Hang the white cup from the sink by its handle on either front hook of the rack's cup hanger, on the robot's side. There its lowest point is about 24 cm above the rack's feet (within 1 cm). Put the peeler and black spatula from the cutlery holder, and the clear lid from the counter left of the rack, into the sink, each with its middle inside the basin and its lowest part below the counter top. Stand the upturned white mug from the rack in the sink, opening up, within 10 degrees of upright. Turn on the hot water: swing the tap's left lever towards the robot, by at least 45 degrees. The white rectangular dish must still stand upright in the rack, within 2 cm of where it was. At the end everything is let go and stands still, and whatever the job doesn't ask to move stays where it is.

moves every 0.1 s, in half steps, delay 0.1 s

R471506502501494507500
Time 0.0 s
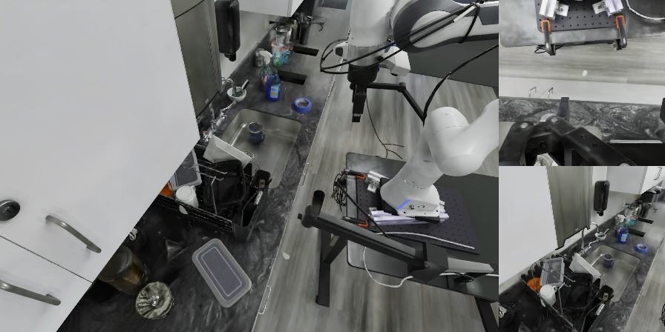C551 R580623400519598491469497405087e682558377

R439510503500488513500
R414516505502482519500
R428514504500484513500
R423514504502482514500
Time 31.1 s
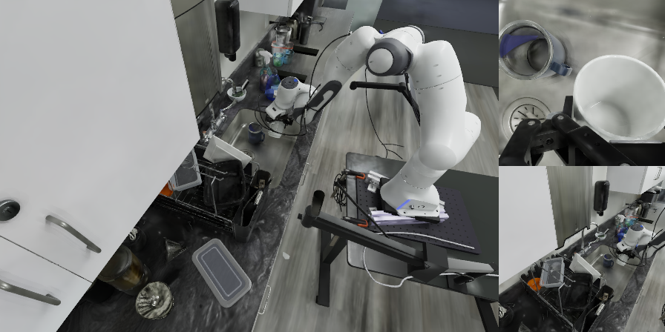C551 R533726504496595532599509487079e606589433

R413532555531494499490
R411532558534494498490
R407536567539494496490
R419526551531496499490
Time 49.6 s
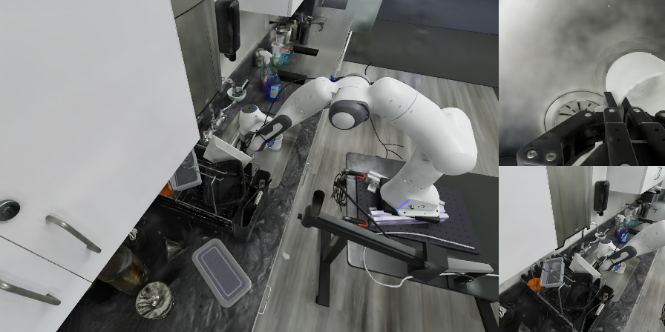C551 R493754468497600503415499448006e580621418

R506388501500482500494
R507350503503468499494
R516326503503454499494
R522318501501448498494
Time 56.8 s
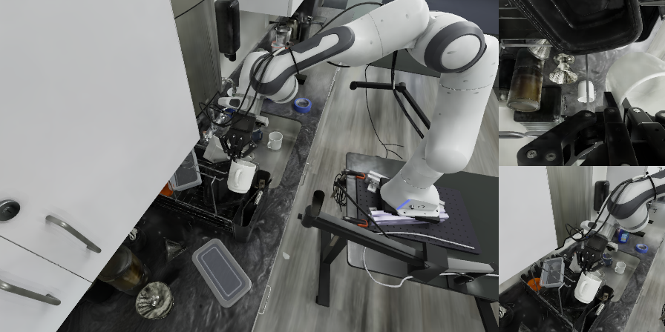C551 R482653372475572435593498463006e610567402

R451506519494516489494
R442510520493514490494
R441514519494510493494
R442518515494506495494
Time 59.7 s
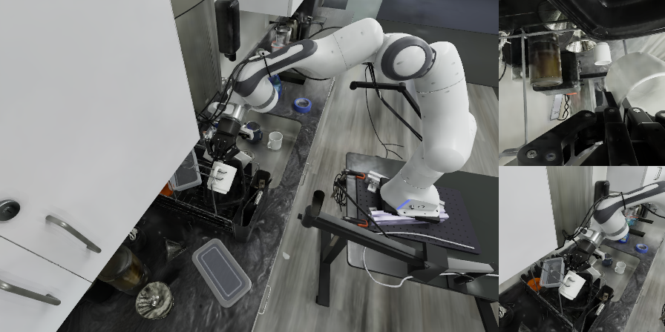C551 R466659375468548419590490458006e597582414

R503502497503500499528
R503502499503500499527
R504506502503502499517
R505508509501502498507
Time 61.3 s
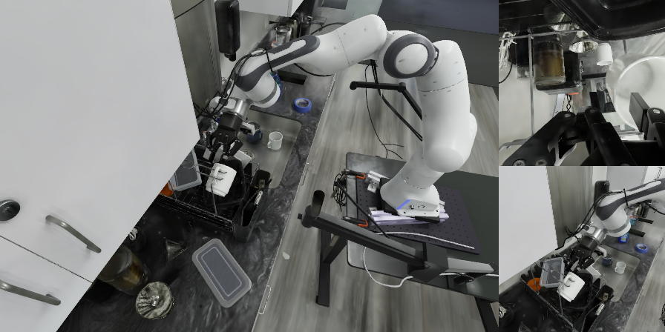C551 R469656382466549420589490456035e601579415

R592502536512504503500
R588510519511504505500
R590514515513506506500
R590516519514508509500
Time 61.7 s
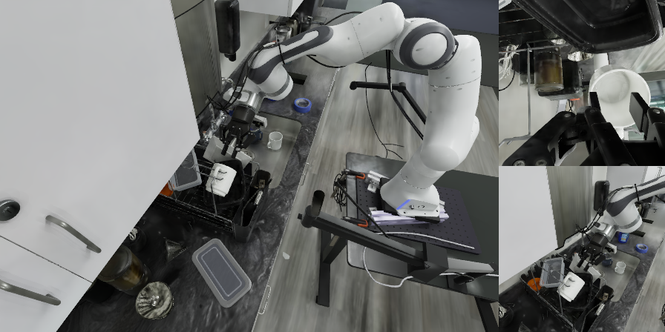C551 R481657388465553423588491454035e609571413

R583514521516508509500
R586514524516508509504
R582514522516508509500
R576512522516508509500
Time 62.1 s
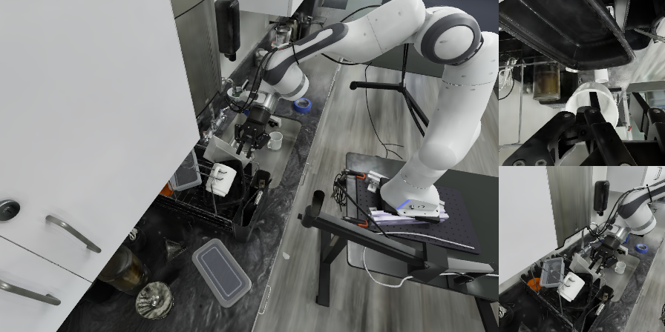C551 R492660391462556427587495451037e617565409

R553504514513506510500
R543500511511504509500
R535498510509504509500
R531498510508504510500
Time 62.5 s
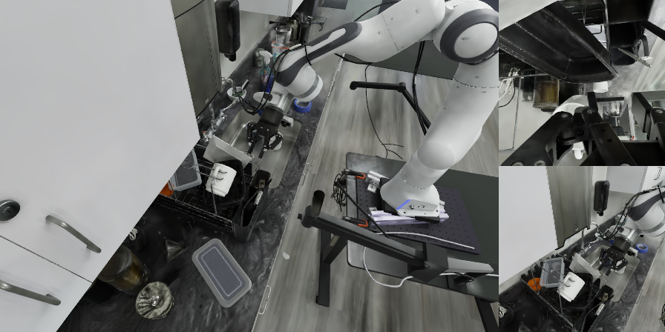C551 R502663394459560431585498448039e624560403

R524498509508502510500
R518496508507502510500
R513494506507502510500
R508492506505502509500
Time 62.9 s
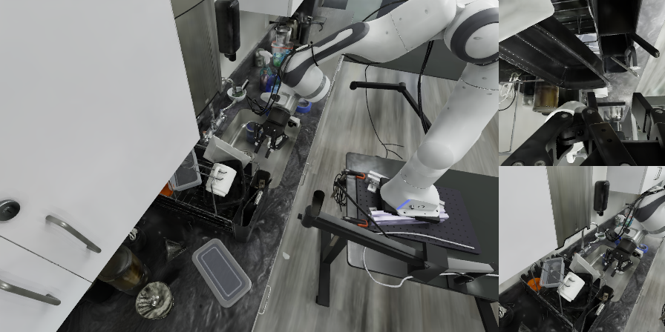C551 R507664395458562433584500446039e627558400

R506492505505502509500
R506492505505502509500
R502492505505500509500
R497490503505500509500
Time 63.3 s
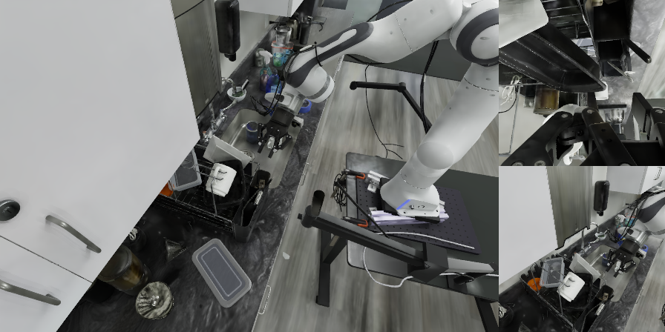C551 R510665396457562435584501445039e628557399

R491488500502500510500
R487488500502500510500
R485488500502498510500
R485488500503498508500
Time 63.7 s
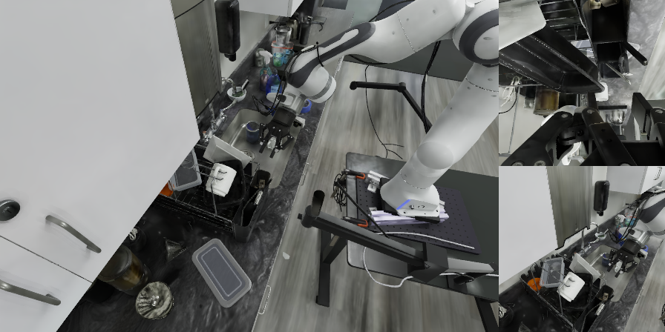C551 R511665396456562435584502445039e629557398

R487490500501500507500
R487490499
R490494498
R493498497
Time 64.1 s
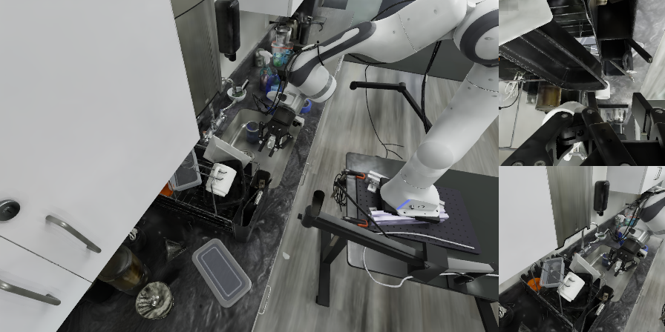C551 R510664396454561436584505445039e629557398

R495498497
R496500498
hold
hold
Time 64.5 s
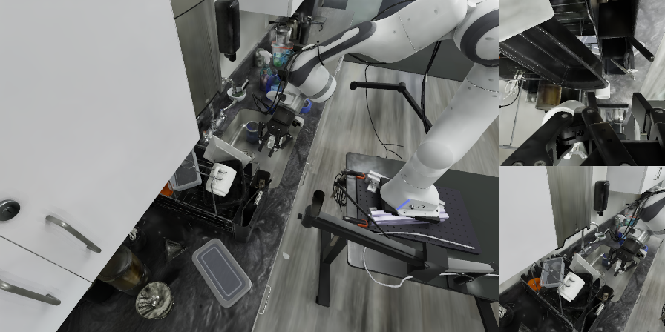C551 R509663396454561436584505446039e629557397

hold
R508522482507504503500
R519544465515510507500
R524544463513508506500
R541554453517510506500
R547556451521512507500
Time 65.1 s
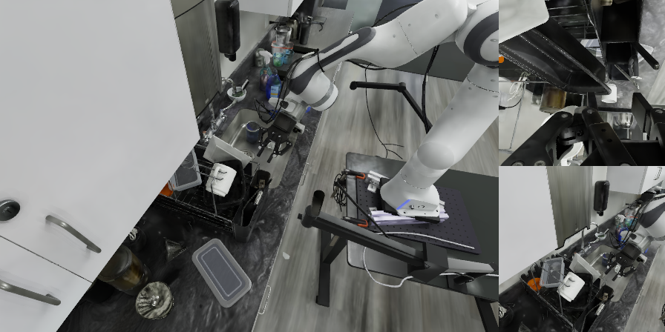C551 R509669391449562441580511442039e629556395

R544544463518510504500
R548548458520510505500
R543544460519510507500
R537536468517508506500
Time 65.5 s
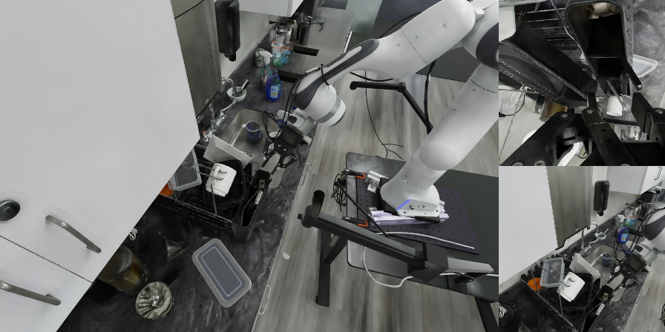C551 R513676385443564449576518438039e630556391

R527536471514506504500
R512532475512504503500
R506522483508502502500
R496524485
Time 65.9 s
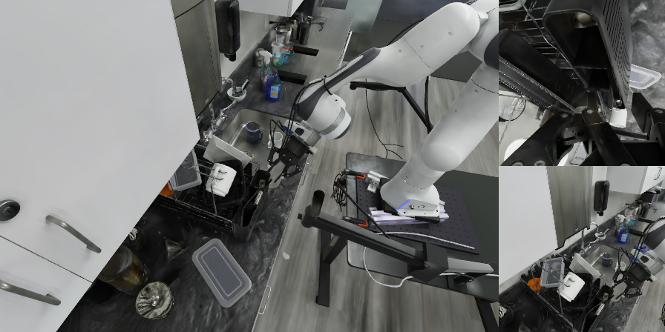C551 R516681381439566456573524436039e630556389

R491524487
R484524488
R483520490
R481518489
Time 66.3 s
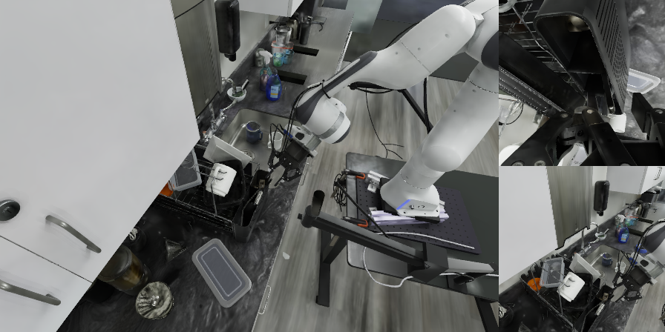C551 R516684379440567457573525436039e628556389

R481516489
R479516488
R477518487
R479518488
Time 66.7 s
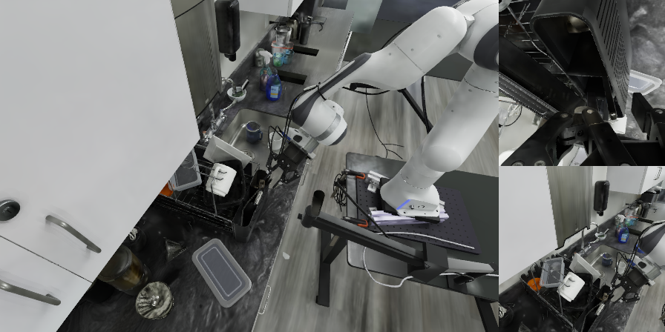C551 R514685378440567457573525436039e626557391

R483514490
R487510494
R489506495
R491504496
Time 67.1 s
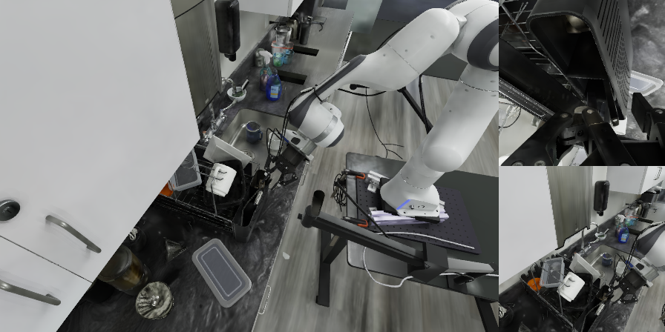C551 R513687377440567457573525436039e624558393

R493504497
R495504497
R496504498
hold
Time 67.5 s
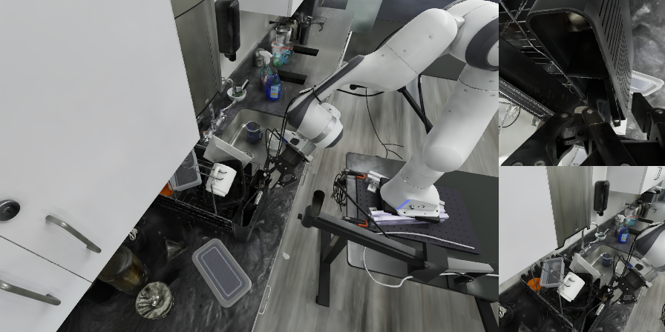C551 R512687377440567457573525437039e623559393

hold
hold
hold
hold
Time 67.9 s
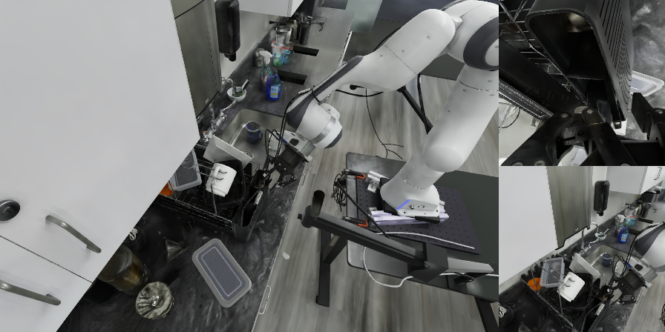C551 R512688377440567457573525437039e622559394

hold
hold
hold
R500498500499500502462
R500498500499500502462
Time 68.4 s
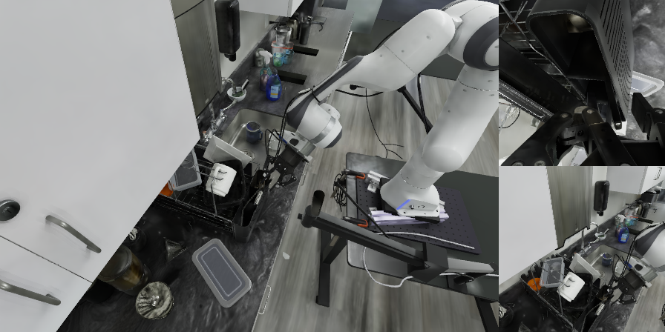C551 R512688377440567457573525437037e622559394

R500498500499500502465
R500498500500500500475
R501498498498498499486
R501498498498498499492
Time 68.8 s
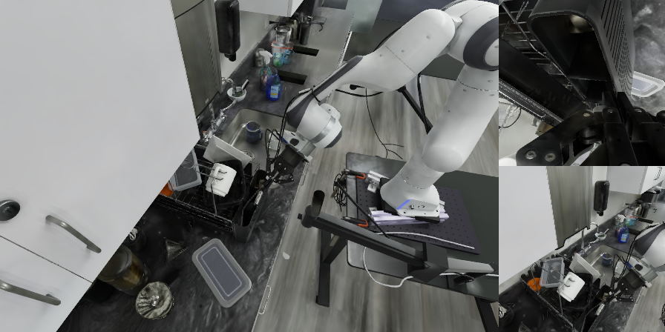C551 R512688377439567457573525436008e622559394

R501498498498498499492
R501498498498498499492
hold
hold
hold
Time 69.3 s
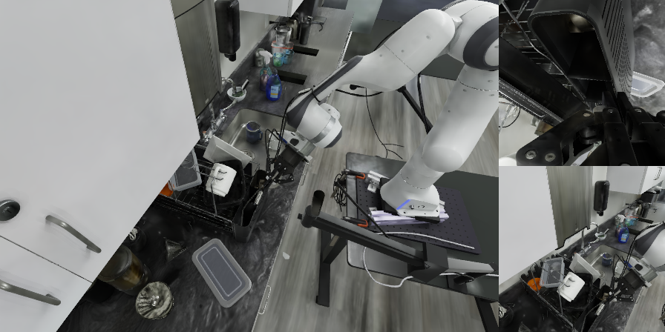C551 R512688377440567457573526437008e622559394

hold
R503470508
R506442516
R507414523
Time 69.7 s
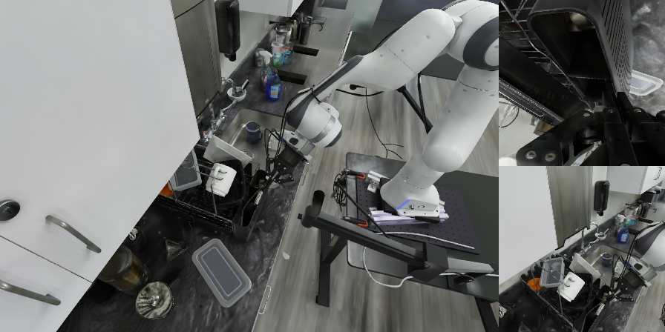C551 R511686377441567455574524437008e623558393

R512394526
R519376520
R525364514
R530358507
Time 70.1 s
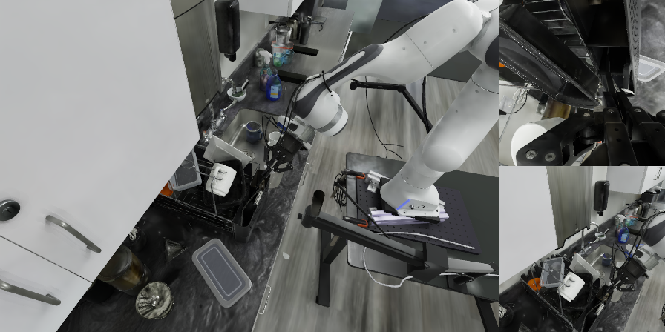C551 R509669380440566454574524437008e634555385

R531356503
R532368517502506496493
R530380529501510494493
R530422558495516487493
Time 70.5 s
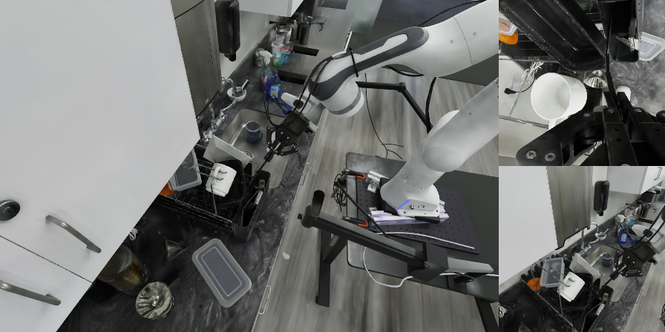C551 R511648381441567455574523437008e647553375

R527456581490520482493
R523482594486522478493
R516494600484522477493
R507494600482522476493
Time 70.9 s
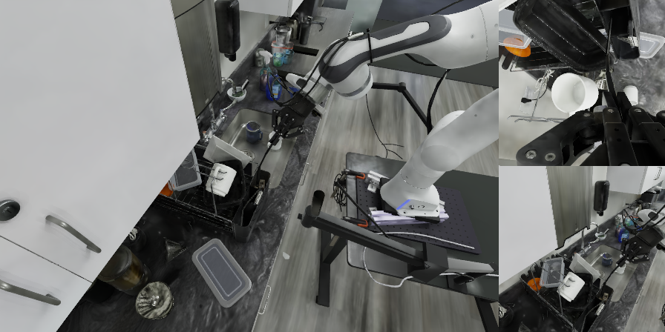C551 R516643393444571458569512428008e651553373

R500492597481522478493
R495496597481522478493
R492500598481522478493
R489502590483522479493
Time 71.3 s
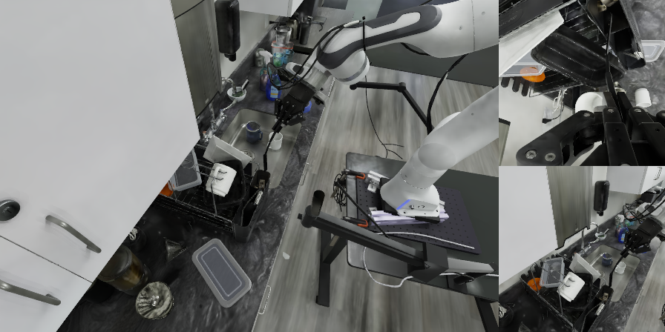C551 R519643406447574459561499421008e649553376

R488512589481524478493
R485520590481526478493
R484520574484522482493
R481534570485526480493
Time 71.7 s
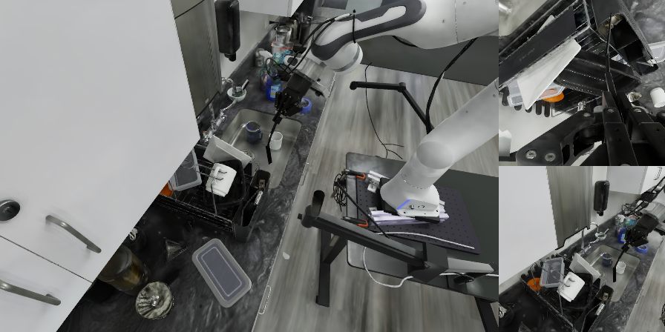C551 R520646421451578460547485413008e644553383

R479544570485528480493
R478540558488524483493
R474554556490526484493
R471566557492530483493
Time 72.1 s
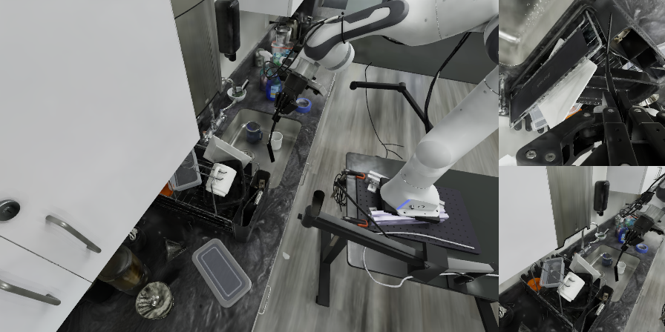C551 R520652429455580460534473410008e639554391

R469566552493530486493
R469574548495530487493
R467580542498532486493
R466586540498532486493
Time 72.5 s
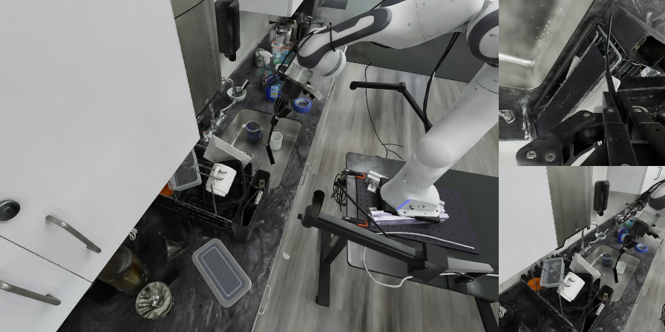C551 R519661434457583463519468407008e635555397

R464590534498532486493
R463594533498532486493
R463594533498532486493
R464596534498530486493
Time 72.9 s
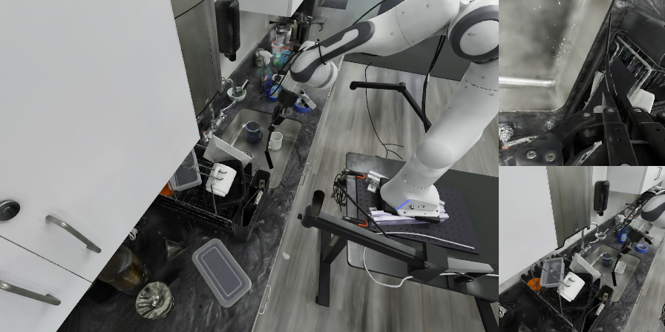C551 R518676439461586469498465406008e628559404

R465598532499530484493
R465596532500528485493
R467598529500524485493
R466600526501522483493
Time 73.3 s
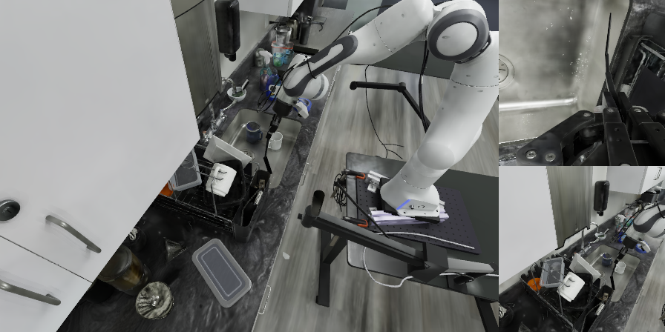C551 R516689442465589472484465408008e621563410

R468598523503518484493
R468600521504514482493
R470602517504510482493
R471602515504508482493
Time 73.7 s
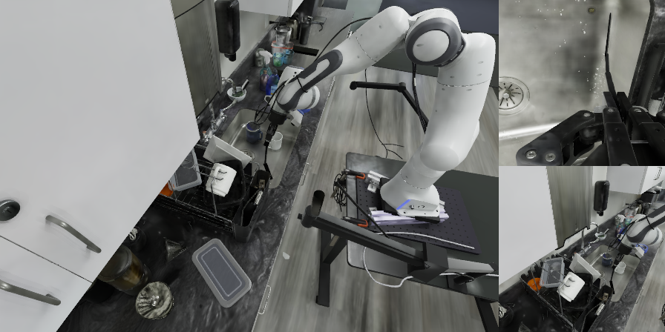C551 R516704445475593475472468410008e612571416

R470604513506506483493
R471606511507504481493
R470602508506504483493
R456594510504502486493
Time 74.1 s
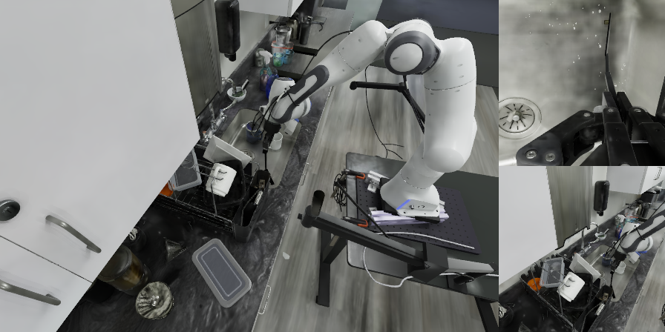C551 R515717446484596477467473410008e604578418

R441590513502502492493
R432584515
R425582514
R423584513
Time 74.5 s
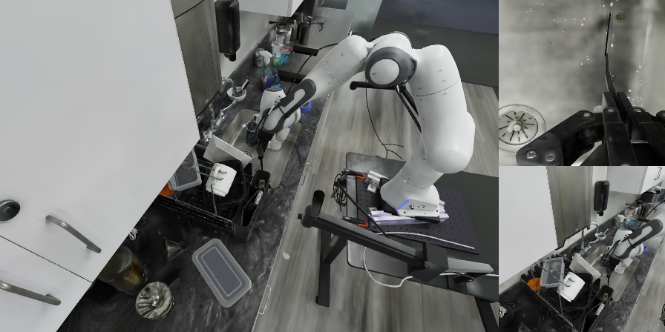C551 R508730447488597479464476410008e595589420

R421586510
R426596503
R428606500
R439614494
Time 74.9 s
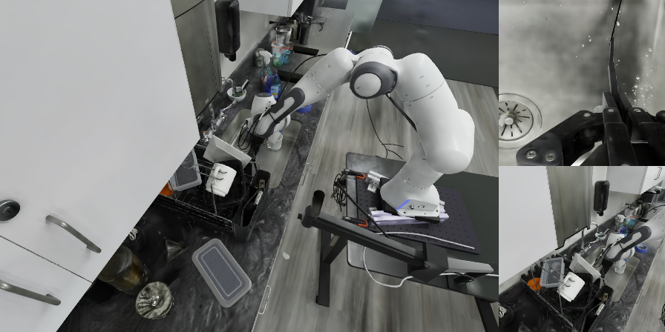C551 R498738449487597479464475410008e588601422

R449620492
R466600493
R472592494
R476580495
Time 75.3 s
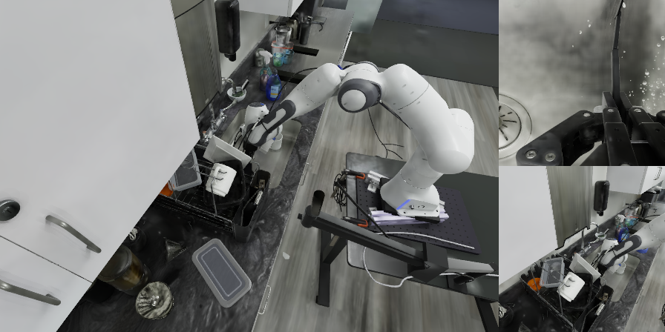C551 R493748448488597478464475410008e584612422

R481576493
R490564493
R493560492
R494556493
